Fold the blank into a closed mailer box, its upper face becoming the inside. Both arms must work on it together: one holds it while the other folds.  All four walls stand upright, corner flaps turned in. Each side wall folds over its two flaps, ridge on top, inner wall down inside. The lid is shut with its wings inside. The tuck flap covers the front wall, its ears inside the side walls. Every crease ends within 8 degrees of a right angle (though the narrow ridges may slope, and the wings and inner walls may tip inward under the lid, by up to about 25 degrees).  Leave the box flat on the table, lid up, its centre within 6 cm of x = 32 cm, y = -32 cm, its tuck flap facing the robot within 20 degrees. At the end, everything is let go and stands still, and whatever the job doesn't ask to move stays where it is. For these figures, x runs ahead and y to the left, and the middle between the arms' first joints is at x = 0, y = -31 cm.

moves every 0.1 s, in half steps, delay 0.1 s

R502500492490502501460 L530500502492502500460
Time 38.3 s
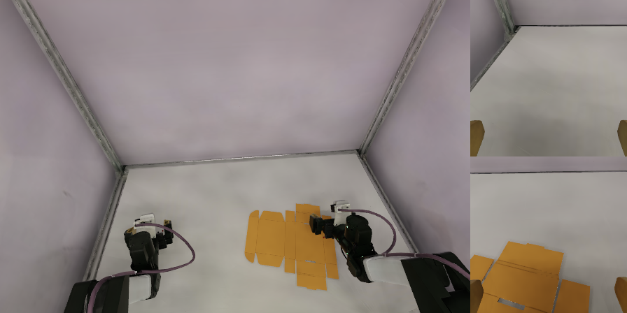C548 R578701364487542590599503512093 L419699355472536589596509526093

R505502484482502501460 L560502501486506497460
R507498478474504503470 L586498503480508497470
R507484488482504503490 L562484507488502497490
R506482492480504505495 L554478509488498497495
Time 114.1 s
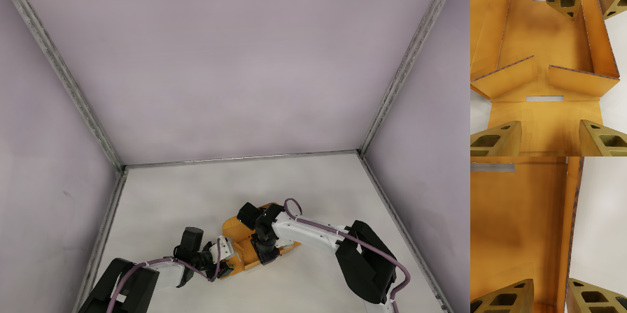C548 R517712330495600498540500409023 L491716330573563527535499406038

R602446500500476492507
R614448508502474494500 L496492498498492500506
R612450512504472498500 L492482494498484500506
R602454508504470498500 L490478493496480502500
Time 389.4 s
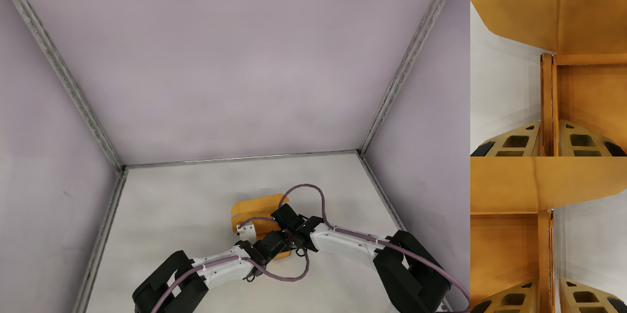C548 R539714345494593536598498521012 L503715337488583555598500520008

R502502496
R502502496
hold
hold
hold
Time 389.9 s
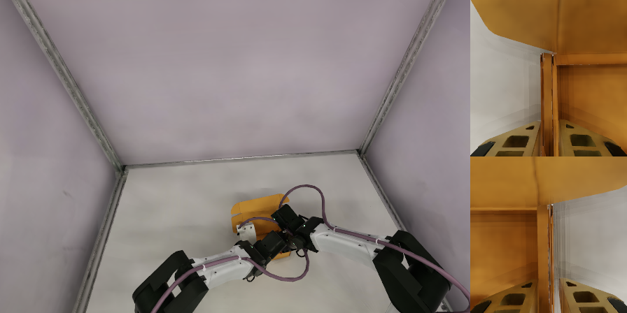C548 R540715344494593535598498522012 L503715337489583555598500520008

R500496502
R500494504
R500494504
R500494504
R500494504
R498494504
R500494504
R500494504
R500494504
R500494504
R500496504
R500494504
R500496504
R498496502
R498496502
R498496502
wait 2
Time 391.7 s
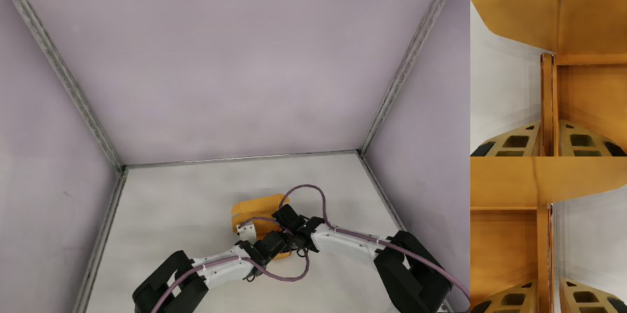C548 R540715344493593535598499522012 L504715337489583555598500520008

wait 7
L498500500500500500506
L500500500500500500506
hold
hold
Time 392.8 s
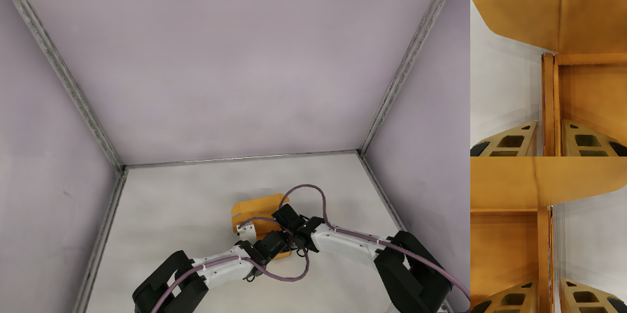C548 R540714345493593536598499522012 L504715337489583555598500520013

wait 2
L500500500502500500505
L500500500502500500505
hold
L500498504
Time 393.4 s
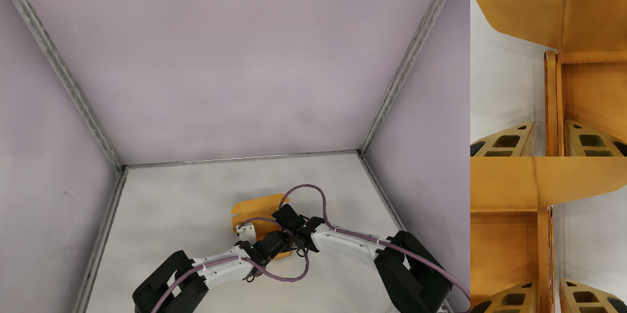C548 R540714345493593536598498522012 L503715337488583555598500520018

L500498502
L500496502
L500496502502500500506
L500496502502500500506
L500496502
L500498502
